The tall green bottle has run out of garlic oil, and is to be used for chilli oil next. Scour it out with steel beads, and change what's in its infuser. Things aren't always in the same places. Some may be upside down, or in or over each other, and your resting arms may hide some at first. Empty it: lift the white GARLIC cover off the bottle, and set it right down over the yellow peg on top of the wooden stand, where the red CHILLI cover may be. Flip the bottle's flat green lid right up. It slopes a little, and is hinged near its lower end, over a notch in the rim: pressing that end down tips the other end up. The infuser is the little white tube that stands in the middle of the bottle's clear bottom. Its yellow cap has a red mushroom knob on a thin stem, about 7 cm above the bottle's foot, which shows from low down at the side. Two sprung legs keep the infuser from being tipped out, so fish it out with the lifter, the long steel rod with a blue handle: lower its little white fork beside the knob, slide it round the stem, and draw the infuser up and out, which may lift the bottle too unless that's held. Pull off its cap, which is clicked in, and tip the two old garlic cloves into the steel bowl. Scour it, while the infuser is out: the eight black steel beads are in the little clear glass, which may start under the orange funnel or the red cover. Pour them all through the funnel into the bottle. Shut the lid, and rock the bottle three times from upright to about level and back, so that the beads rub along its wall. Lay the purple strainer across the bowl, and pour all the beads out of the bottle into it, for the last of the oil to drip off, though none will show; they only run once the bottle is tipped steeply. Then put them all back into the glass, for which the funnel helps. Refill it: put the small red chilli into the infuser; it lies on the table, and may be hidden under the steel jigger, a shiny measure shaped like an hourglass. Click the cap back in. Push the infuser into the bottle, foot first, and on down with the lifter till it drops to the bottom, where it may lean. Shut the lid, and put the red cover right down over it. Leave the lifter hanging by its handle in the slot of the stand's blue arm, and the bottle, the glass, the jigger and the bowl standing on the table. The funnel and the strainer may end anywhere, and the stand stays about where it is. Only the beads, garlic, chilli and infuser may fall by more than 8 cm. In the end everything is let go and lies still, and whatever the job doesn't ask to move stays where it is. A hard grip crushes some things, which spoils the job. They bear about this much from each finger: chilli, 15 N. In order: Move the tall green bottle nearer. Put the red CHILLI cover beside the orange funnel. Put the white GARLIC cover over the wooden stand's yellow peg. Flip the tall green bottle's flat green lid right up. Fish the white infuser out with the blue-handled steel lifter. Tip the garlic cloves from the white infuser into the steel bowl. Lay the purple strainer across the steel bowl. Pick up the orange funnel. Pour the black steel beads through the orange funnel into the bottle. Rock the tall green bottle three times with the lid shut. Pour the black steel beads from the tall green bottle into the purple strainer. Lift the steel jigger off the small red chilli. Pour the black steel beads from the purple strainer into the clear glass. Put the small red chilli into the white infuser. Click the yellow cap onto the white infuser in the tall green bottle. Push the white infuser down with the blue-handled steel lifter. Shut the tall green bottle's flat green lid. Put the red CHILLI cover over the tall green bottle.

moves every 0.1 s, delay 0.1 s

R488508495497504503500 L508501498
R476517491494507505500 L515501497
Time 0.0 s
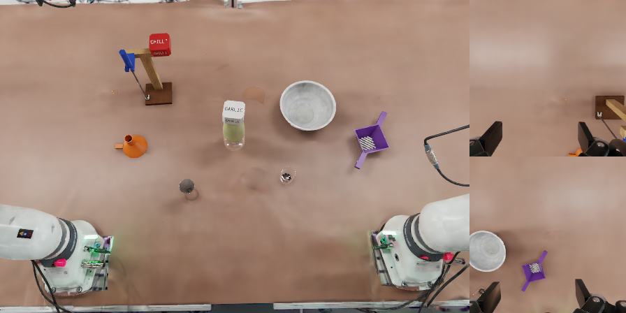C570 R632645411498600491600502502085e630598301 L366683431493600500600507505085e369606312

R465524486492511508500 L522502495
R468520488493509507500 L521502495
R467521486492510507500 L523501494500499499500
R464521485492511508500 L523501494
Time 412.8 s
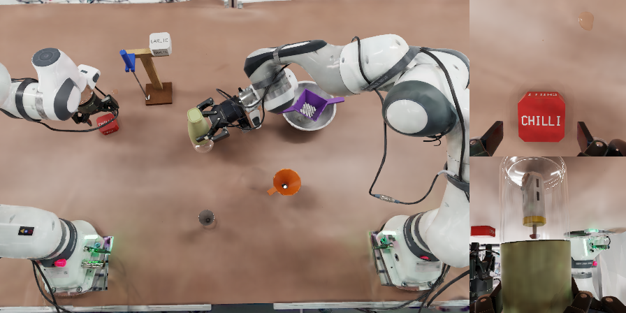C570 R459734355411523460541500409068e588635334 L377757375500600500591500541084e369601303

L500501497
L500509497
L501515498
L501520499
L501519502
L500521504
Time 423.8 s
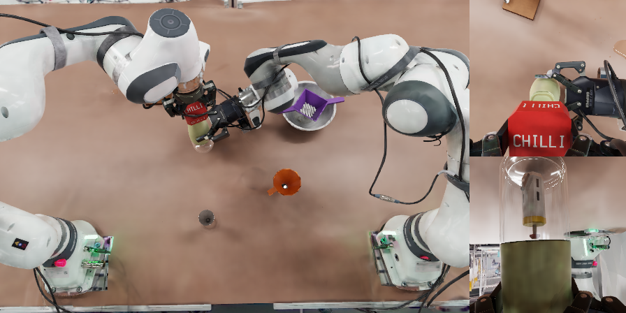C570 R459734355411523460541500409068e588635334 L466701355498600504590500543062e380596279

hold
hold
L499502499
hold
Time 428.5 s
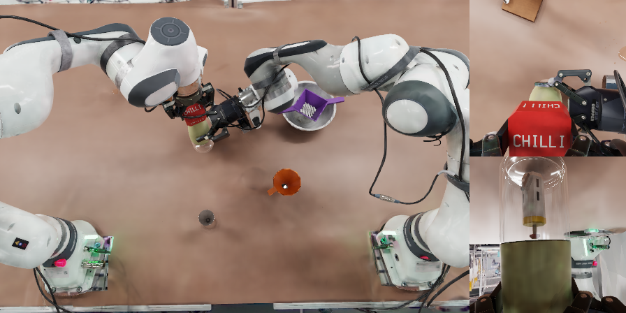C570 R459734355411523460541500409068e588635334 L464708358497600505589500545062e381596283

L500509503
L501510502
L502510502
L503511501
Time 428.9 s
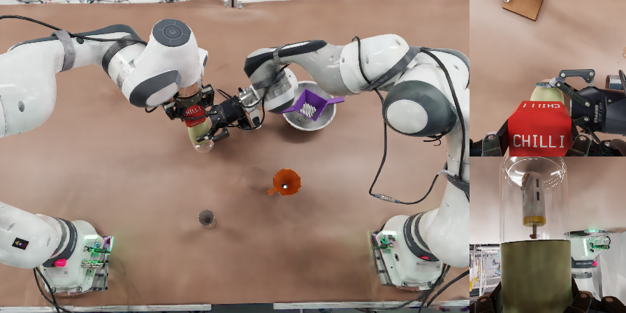C570 R459734355411523460541500409068e588635334 L464710357496600504589502545062e382597284

L503510501
L503509501
L503509500
L503508500
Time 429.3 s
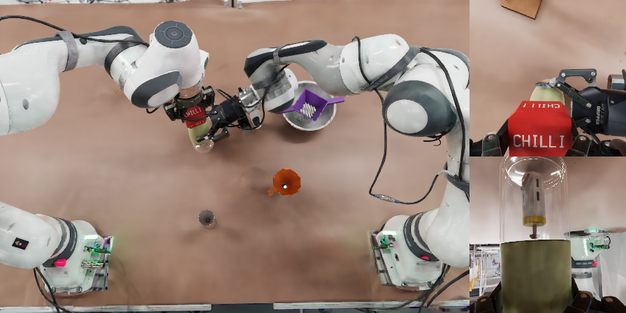C570 R459734355411523460541500409068e588635334 L464712358496600503590502544062e382597285

L502506500
L502505500
L502504500
L502504500
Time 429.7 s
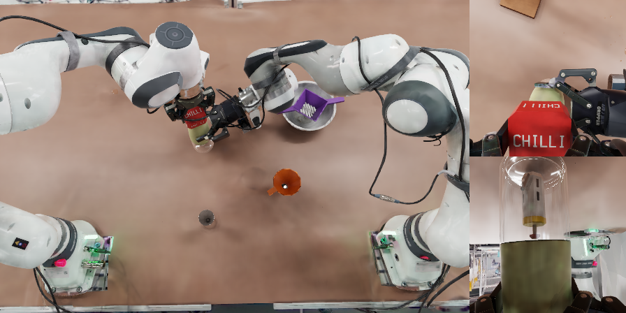C570 R459734355411523460541500409068e588635334 L464713358496600503590502544062e382597286

L502504500
L501504499
L500503499
L499502499
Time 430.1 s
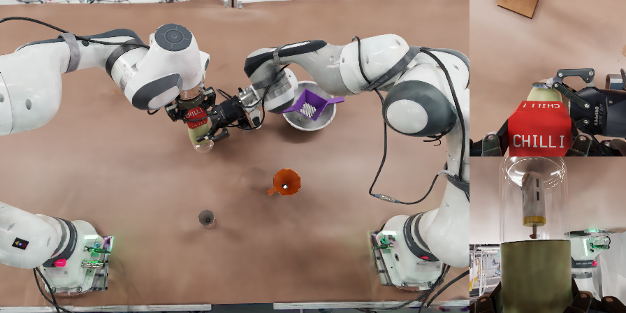C570 R459734355411523460541500409068e588635334 L465714358498600504590500544062e382597286

hold
hold
hold
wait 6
R500499500500500500517 L499499499500499500523
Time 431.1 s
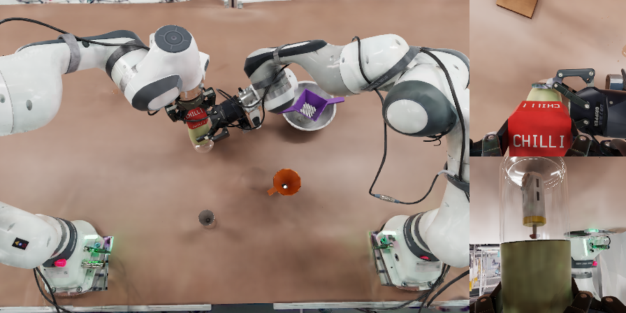C570 R459734355411523460541500409068e588635334 L465714358498600505590500544062e382597286

R500499500500500500517 L499499499500499500523
R500500500500500500517 L499500499500500500523
R500500500500500500512 L499499499500500500519
R501504501 L500498500501500500506
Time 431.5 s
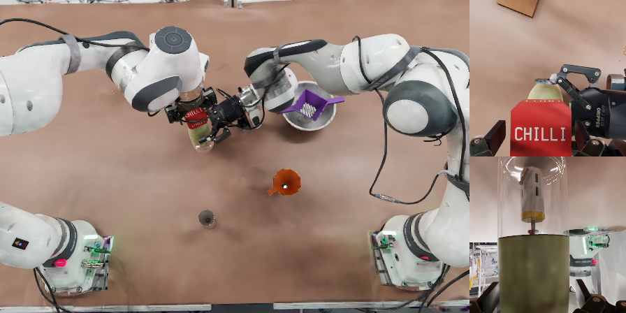C570 R459732355411522459542500409085e588635334 L465715357498600504590500544085e382597285

R501506501 L500496501
R501506501 L500496501
R500505501 L500497501
R500504502
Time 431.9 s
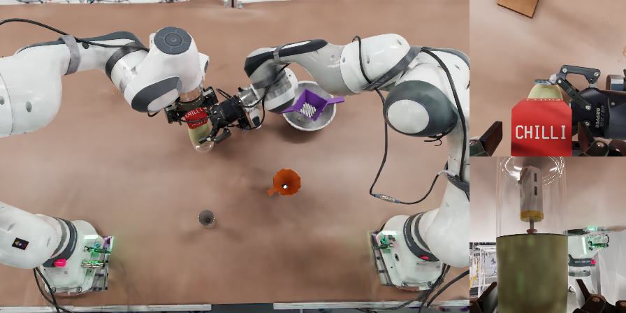C570 R459733354412522459542500409085e588635334 L465714357498600505590500545085e382597285

R500504503
R499503503
R499503502
R512499507 L500490499
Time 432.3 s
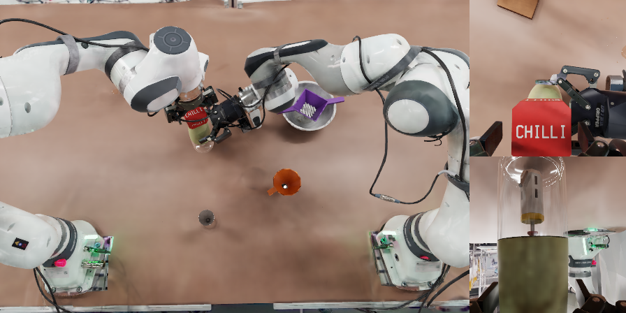C570 R459733355411523459542500409085e589635334 L465714358498600506590499545085e382597284

R525495512 L500478499
R537491517 L501468498
R545483517 L501460497
R547476515 L503456496
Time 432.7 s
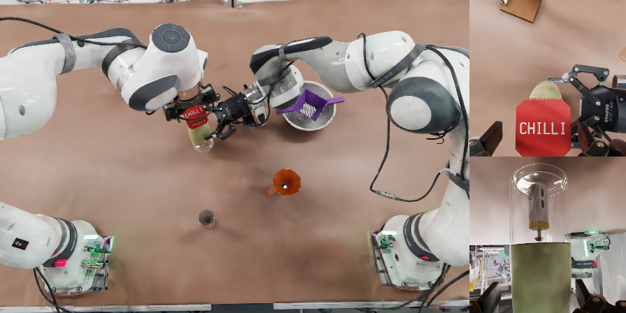C570 R467734360411523460541499409085e592633335 L464708358497600508589499545085e381596282

R544473511 L505459495497500499500
R532477504 L506469494496500499500
R530464503 L506465493495501499500
R531452503 L507459493494501498500
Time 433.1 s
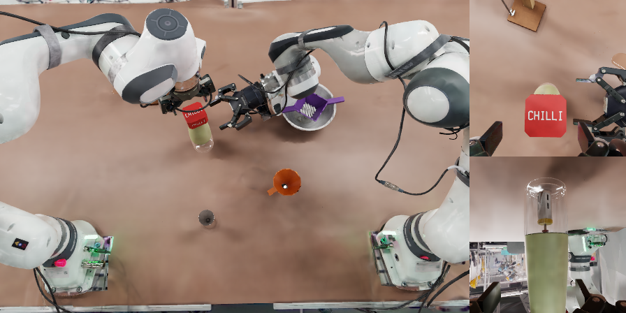C570 R477728366411522461540501409085e599627334 L464697358495599510589500546085e379595277

R524458501 L507466494494501498500
R518468499 L507476495495502498500
R511482495 L506488495495503498500
R506492492 L505496495494503498500
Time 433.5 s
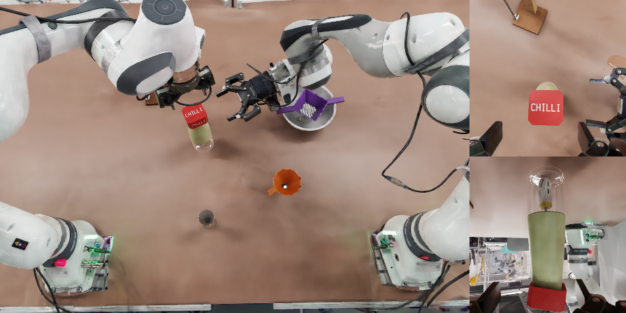C570 R483719368411523461541501409085e602622331 L464689358495599510588499547085e378595275

R503496493 L505498495494503498500
R502496495 L505498495494503498500
R501495497 L505498497495502498500
R501495499 L504498499497502499500
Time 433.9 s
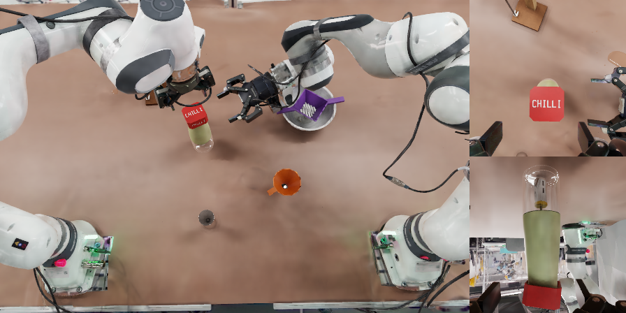C570 R483719366411522460541500409085e603621331 L464689356497600507589500545085e378595275

R501496499 L504500500
R501497499 L504501501
L504502501
L503503501
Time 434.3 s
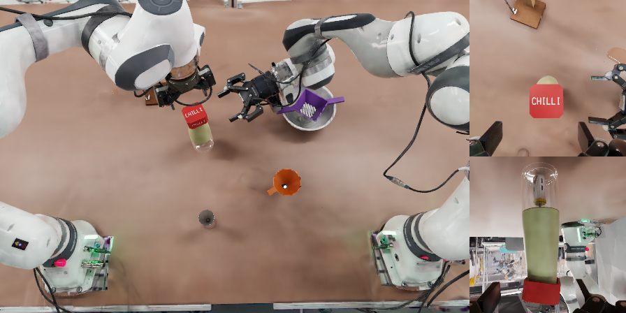C570 R484717366411522459542500409085e603620330 L465688356497600505590500544085e378595275

L502502501
R499502500
R499501500
R498501501
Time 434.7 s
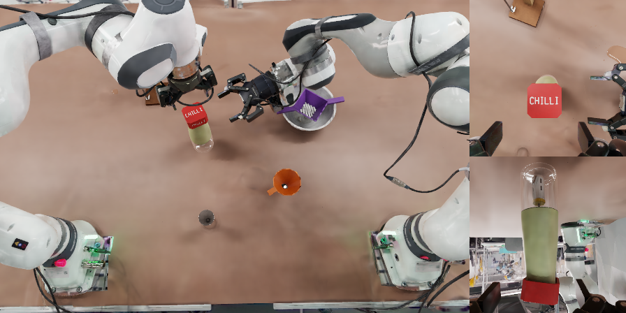C570 R484717366411523459542500409085e603620330 L466689356497600504590500544085e379595276

hold
hold
L498500500
L498500500
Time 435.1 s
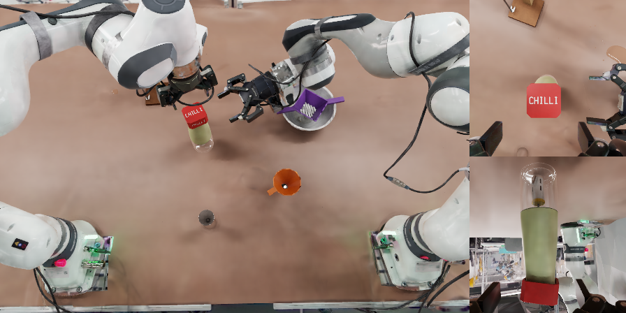C570 R484717366412523459542500409085e603620330 L466689356497600504590500544085e379595276

L498500500
L498500500
L498500500
L498500500
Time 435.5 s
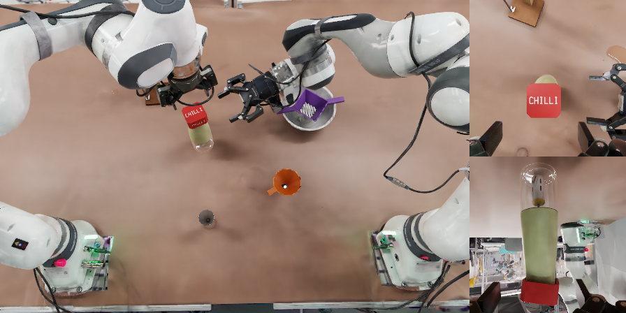C570 R484717366412523459542500409085e603620330 L466689356497600504590500544085e379595276

L498500500
L498500500
L498500500
L498500500
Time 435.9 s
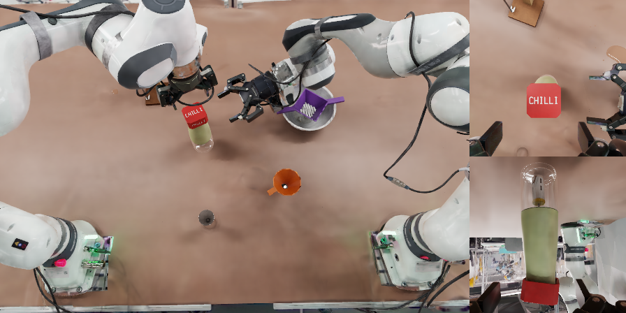C570 R484717366411523459542500409085e603620330 L466689356497600504590500544085e379595276

L498500500
L498500500
L498500500
L498500500
done
